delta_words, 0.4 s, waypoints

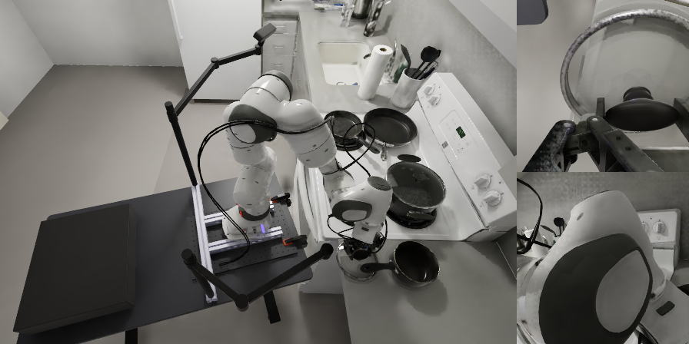R 371 966 349, 6 95 -29, 98 1 21, 66. Camera 1004, 0 80 60, 100 0 0

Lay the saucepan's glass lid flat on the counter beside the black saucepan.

R right 11 down 3 near 11 tipaway 0 close 40
